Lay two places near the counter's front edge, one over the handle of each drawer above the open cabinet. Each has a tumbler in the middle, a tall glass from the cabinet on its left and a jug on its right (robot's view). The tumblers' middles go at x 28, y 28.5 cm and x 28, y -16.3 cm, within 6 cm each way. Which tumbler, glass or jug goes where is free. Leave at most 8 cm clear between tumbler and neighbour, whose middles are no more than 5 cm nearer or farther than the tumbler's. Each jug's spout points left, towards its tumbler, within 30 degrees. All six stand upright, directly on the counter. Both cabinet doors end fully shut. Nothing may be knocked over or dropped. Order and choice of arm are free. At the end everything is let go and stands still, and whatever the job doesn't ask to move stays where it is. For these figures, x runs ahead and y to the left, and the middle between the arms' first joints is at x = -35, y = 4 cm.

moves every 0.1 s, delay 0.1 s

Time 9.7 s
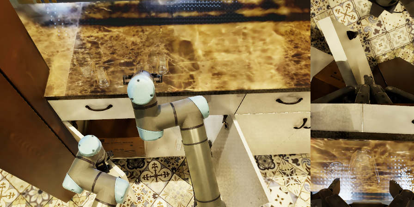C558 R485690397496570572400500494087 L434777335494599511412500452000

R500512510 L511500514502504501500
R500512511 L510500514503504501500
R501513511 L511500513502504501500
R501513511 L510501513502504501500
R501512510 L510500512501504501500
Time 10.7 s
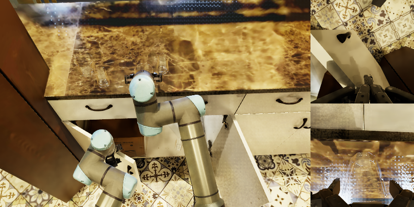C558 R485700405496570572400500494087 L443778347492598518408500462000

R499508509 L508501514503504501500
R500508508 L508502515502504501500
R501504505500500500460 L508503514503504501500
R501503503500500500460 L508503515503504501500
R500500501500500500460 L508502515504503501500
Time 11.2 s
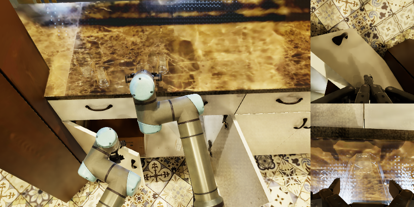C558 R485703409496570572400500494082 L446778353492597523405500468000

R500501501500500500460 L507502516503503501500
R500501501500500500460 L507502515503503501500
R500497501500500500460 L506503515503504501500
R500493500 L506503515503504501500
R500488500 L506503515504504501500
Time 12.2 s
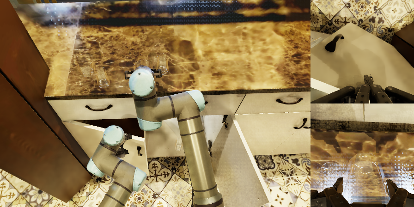C558 R485698409496570572400500494078 L452780367493593535402500478000

R500498500 L504503516504504501500
L503502516504504501500
L503502516504504501500
L503502516504503501500
L503503514504503501500
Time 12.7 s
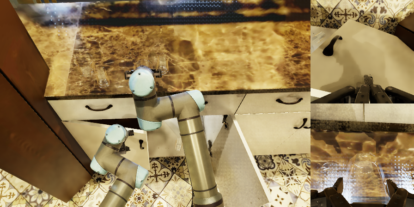C558 R485698409496570572400500494078 L454780374494591541401500484000

L502502509503502501500
L501502509503502501500
L501501509503502501500
L501501511503502500500
L500500509502502500500
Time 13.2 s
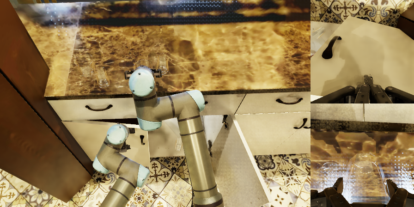C558 R485698409496570572400500494078 L455781379494588546401500488000

L500501508502501500500
L501501507502502500500
L501501507502501500500
L500501507502502500500
L500501506
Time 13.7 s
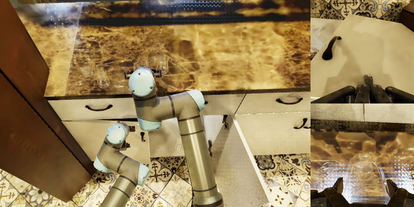C558 R485698409496570572400500494078 L456781382495587549400500490000

L499501505502501501500
L501501504
L500500505
L501500504501501500500
L501499504
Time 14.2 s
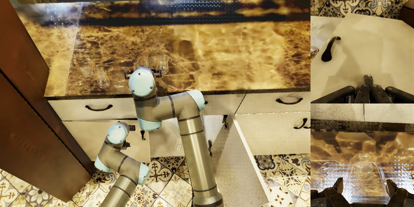C558 R485698409496570572400500494078 L456781384495586551400499491000

L500499503
L500500503501501500500
L500500504
L500500504
L500501503
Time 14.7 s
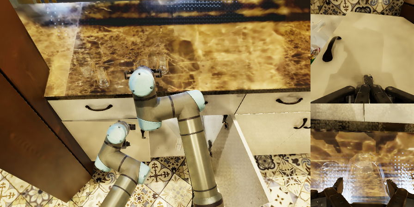C558 R485698409496570572400500494078 L456781386496585553400500493000

L500500503501500500500
L501499503
L500499503502501500500
L501500503
L500501503
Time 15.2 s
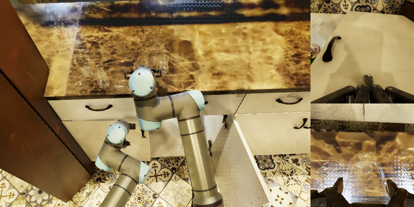C558 R485698409496570572400500494078 L456781387496584554400500493000

hold
hold
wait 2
R506500497
R511500494
R515501492
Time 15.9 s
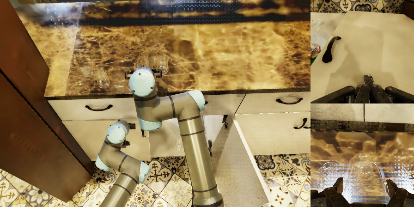C558 R486698408496569572400500494078 L456781388496584554400500494000

R514501493
R515501493
R515501493
R514502493
R513502494
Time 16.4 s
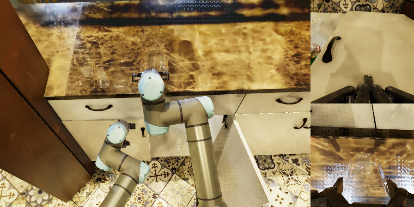C558 R492698405496569572400500494078 L456781388496584554400500494000

R514502494
R515501494
R516501494
R515501495
R515502495
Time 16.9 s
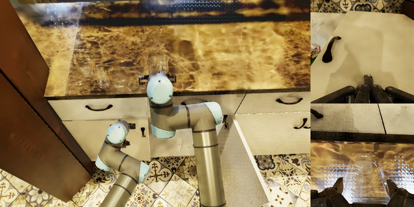C558 R499698402496569572400500494078 L456781388496584554400500494000

R515502494
R515502494
R515502496
R515502498499501500490
R516502498
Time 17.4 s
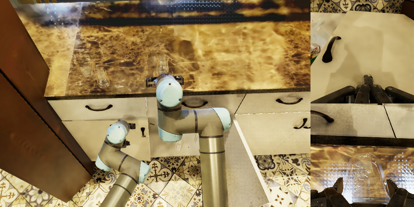C558 R506698400496569572400500494078 L456781388496584554400500494000

R513502499 L500500502
R510502500 L500500504
R510502502 L500500506
R514502502 L500500505
R516502504 L500500504
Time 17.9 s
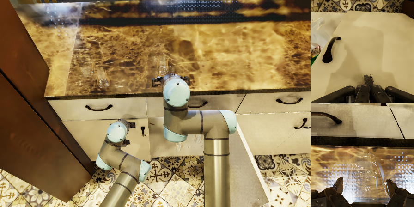C558 R511697400496570572400500495078 L456781389496584554400500494000

R516503505 L500500503
R515502506 L500500502
R514502508
R513502509
R513502511 L500495498
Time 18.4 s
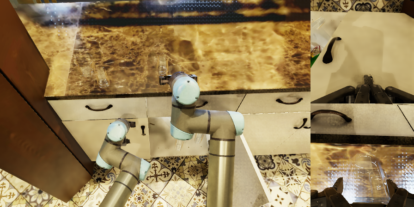C558 R518697402496569572400500495078 L456781390496584554400500494000

R513503511 L500490495
R513502511 L500485492
R513502511 L500485491
R513502511 L500486491
R513503511 L499486493501500500500
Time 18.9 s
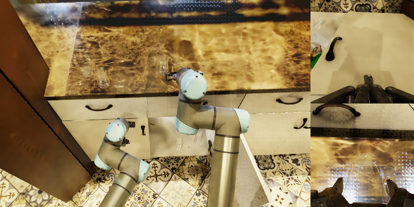C558 R524697406496569572400500495078 L456776387496584554400500494000

R513502511500501500490 L498485494
R512501512 L497485495502501500500
R512502512 L497485495502501500540
R512502512 L497485496502502500540
R513502512 L497485496502501500540
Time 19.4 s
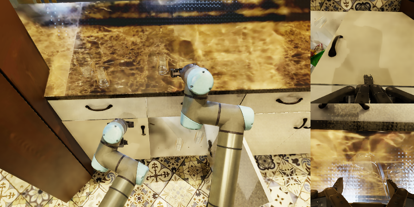C558 R530698411497569572400500496078 L455770385497583556400500495008

R512502513 L497484496502501500537
R512502513 L497484495502501500524
R512502512 L497484495501501501511
R512502511 L497485495
R509504509 L497488496501500500507
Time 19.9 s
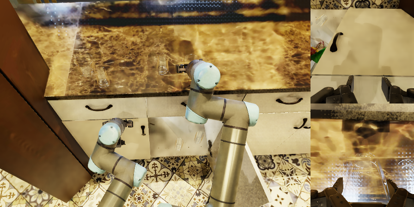C558 R535697416497569572400500496078 L453763383498581558400500496051

R506505507 L498491497501501500507
R503510504 L498490497502501500521
R502514503 L497488497501501500515
R501515501 L497484496502501500529
R500509500 L497484496502501500516
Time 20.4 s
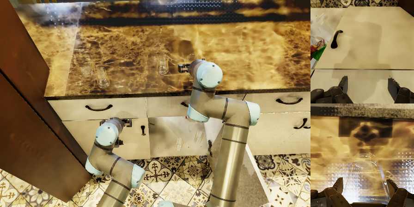C558 R538701418497569572400500496078 L452757382499580560400500497072

R500508500 L497485496502501500514
R500505500 L497485497
R500503500 L496485497501501500500
R500501500500500500514 L496484497502501500500
R500501500500500500509 L496484497
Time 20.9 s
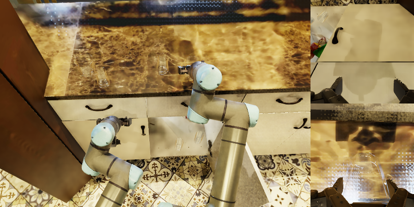C558 R538703418497569572400500496078 L451750381499578562400500499088

R500501500500500500510 L497484497502501500500
R500502500499500500507 L496484497
R500498496 L497485498502502500500
R500493492 L496484499
R500490489 L496484500502502500500
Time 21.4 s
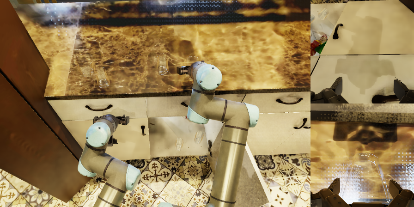C558 R538702417497570572400500496087 L449743380501576564400500501088

R500488488 L496483500
R501488488 L497485500502502500500
R501488489 L497484500
R501488488 L496485500502502500500
R500489489 L496485500
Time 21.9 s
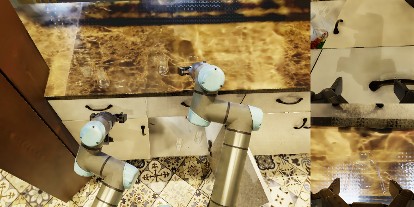C558 R538697412497570571400500496087 L448736380503575567400500503088

R499491492501501500500 L497490500
R497494496501502500500 L498491500501501500500
R492494498501505500500 L498490502
R487494499501507500500 L497487503502502500500
R485493500501509500500 L497484503
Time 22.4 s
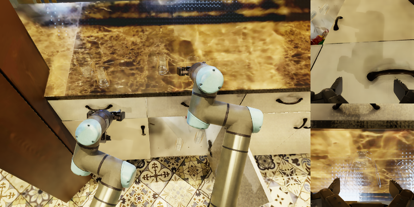C558 R536694409500569572400500500087 L446730380504573568400500505088

R486494501501509500500 L496485503502502500500
R487494500501508500500 L497485503
R486496501501507500500 L496486504502502500500
R485496502502507500500 L497486505502502500500
R484497503502508500500 L496485505502503500500
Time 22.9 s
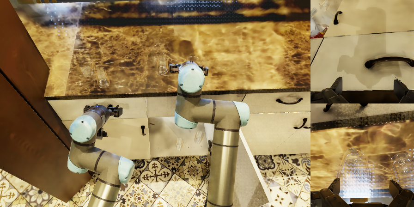C558 R530691409509568573401500513087 L445723382506571570400500508088

R484497502501508500500 L497485505
R484497502501508500500 L496485505501502500500
R485497502501507500500 L497487505
R485499503501507499500 L496487505502502500500
R485499503501506499500 L497486505
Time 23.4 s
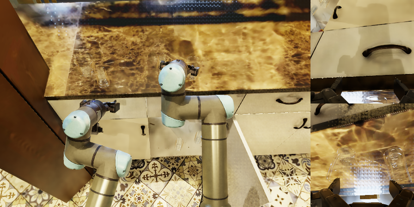C558 R523689410519566573403500525087 L443716385508570571401500511088

R484501504501507499500 L496485506502502500500
R484500504501507500500 L497485506501502500500
R484500504501507500500 L496486506502503500500
R485500503501506500500 L497487505
R485501503501506500500 L497487505502502500500
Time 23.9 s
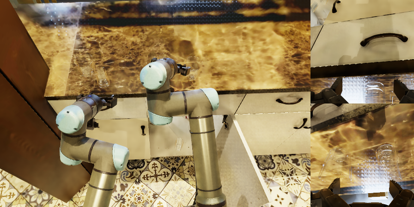C558 R516688411527564572406500535087 L442710387511567573401500514088

R484501503501507500500 L497486506
R483501504501507499500 L496486506501502500500
R483501504501507499500 L496485506501502499500
R484501504501506499500 L497486506502503499500
R485501503501506500500 L497487506
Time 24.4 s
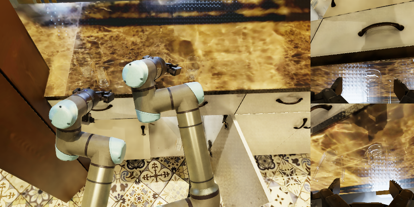C558 R509688412535563570411500545087 L440703390513566574402500517088

R485501503500506500500 L497487505501502500500
R486501503500506500500 L497488505501501500500
R487501504501505499500 L497489505501502500500
R489501503501505499500 L498491504
R489501503501504499500 L498491504501502500500
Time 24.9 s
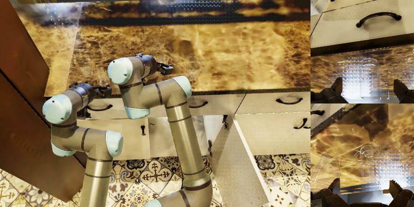C558 R503688413541562567415500553087 L439697392515564575402500520088

R490501502500504500500 L498493503
R491502503500503500500 L498493503
R493501502500503500500 L498494502
R495501502 L499495503501501500500
R497501501 L499496502
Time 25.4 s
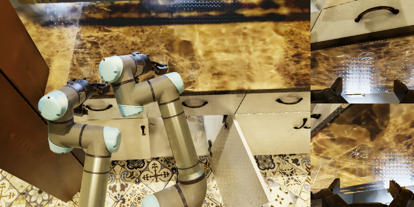C558 R500688414545561565418500557087 L438694394517563576402500522088

L499495502
L499496502
L499496502
L499497502500501500500
L499497501
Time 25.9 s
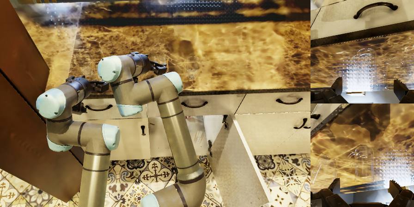C558 R499688414545561565418500558087 L437691395517562576403500522088

L499498501
L500498501
L500498501
L500499501500501500500
L499498501
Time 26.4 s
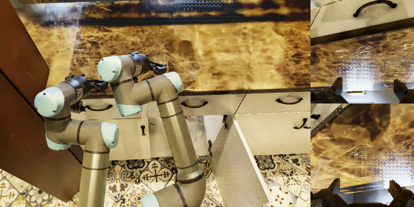C558 R499688414546561565418500558087 L437690395518562576403500523088

L499499501
L499498501
L500499501501500499500
L500498501
L500498501
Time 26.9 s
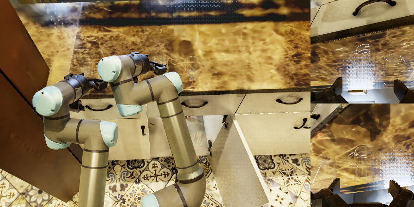C558 R499689414546561565418500558087 L437689396519561577403500524088

L499498500
hold
hold
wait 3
R503504504500501499500
R505507508
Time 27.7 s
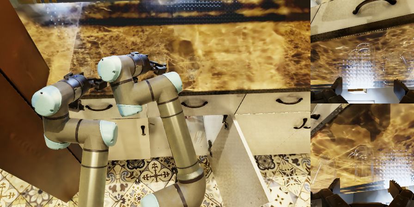C558 R499689415546561565418500558087 L437688396519561577403500524088

R507510511501502499500
R507509511 L501504505
R508510510 L502508509
R509507509501501500500 L503511512500501500500
R509508509 L504511512
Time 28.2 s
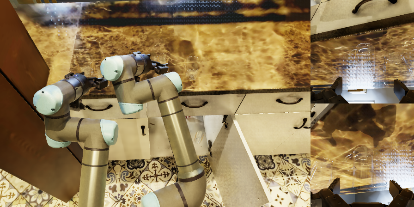C558 R502694419548560564419501559087 L437690398519561577403500524088

R508506509 L504511512
R509507509 L504511512
R509506509 L504511513501501500500
R509507509 L504510513
R507505507 L503510513
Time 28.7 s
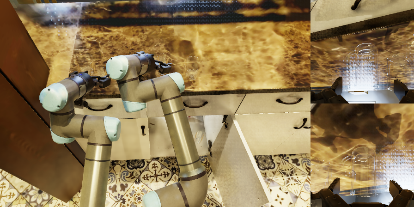C558 R505698424548560564420501560087 L439695403520561577403500525088

R506504505 L503510512
R504500502 L502507508
R502499501501501500460 L502506507
R501497499501501500460 L502506507
R501497499501501500460 L502506507
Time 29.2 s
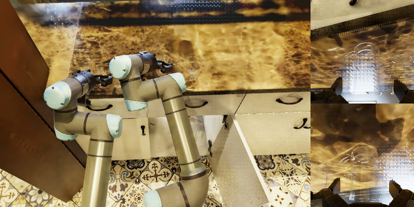C558 R507700426548560564420501560079 L440698407521560577403500526088

R500499500500500500460 L502505505
R500499500500500500460 L501503503500500500460
R500499500500500500460 L501502502500500500460
R500499500500500500460 L501501500500500500460
R500499500500500500460 L500500500500500500460
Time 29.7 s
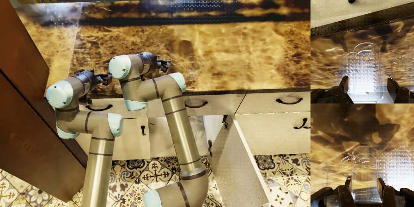C558 R507699426549560564420500561048 L440699409521560577403500526062

L500500500500500500460
L500500500500500500460
L500500500500500500460
L500500500500500500460
hold
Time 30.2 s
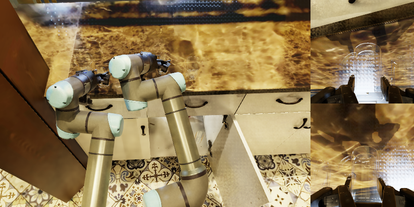C558 R507699426549560564420500561048 L440699409521560577403500526048

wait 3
R500497500
R500493500
R500494500
R500495500
R500495500
R500491500 L500496500
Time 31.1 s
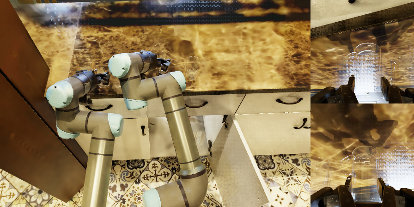C558 R507697426549560564420500561048 L440699409521560577403500526048

R500488500 L500493500
R500492500 L500491500
R500496500 L500494500
L500495500
L500496500
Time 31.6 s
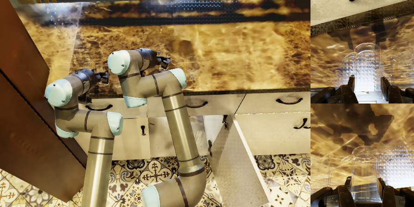C558 R507694426549560564420500561048 L440697409521560577403500526048

L500496500
L500497500
L500497500
L500497500
L500496500
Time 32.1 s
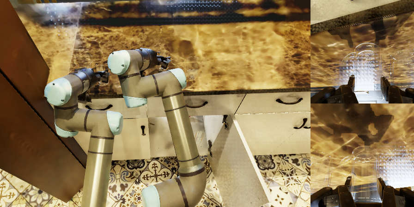C558 R507694426549560564420500561048 L440696409521560577403500526048

L500496500
L500496500
L500497500
L500497500
L500497500
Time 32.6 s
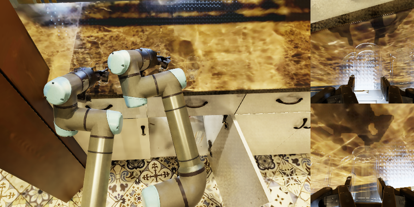C558 R507694426549560564420500560048 L440695409521560577403500526048

L500498500
hold
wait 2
R504499505500497500490
R508499509500493500490
R511498512500491500490
